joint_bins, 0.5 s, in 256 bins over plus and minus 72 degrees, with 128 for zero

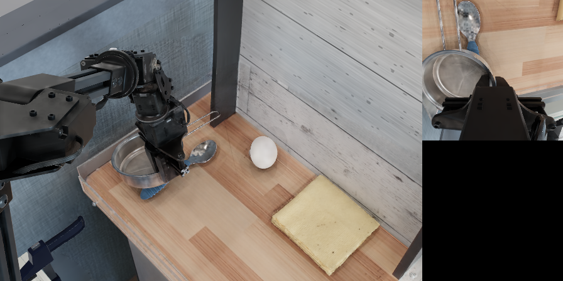R joints 34 18 19 -11 60 42, 269 149 58, -3 -23 -97, -4 -97 23, 7. Camera 42 -194 645, 41 46 -79, 75 -66 0

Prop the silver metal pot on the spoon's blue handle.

128 129 130 128 127 129 0
